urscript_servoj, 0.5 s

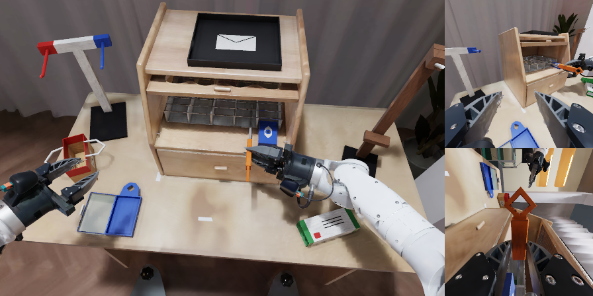R joints -41 -36 15 -75 -46 -44 -33, 495 -86 203, 31 95 -6, 1 6 100, 24. L joints 121 -59 -127 -121 -32 25 -47, 392 295 253, 82 -52 -26, -54 -84 0, 60. Camera 83 -40 821, 56 3 -83, 5 -100 0
servoj([-0.7179, -0.6294, 0.2538, -1.3016, -0.8057, -0.7650, -0.5823]) # right
rq_move(186) # right
servoj([2.1108, -1.0318, -2.2178, -2.1117, -0.5612, 0.4296, -0.8177]) # left
rq_move(80) # left

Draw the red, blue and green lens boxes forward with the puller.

servoj([-0.5513, -0.5122, 0.2402, -1.5352, -0.6590, -0.7238, -0.0476]) # right
rq_move(255) # right
rq_move(82) # left
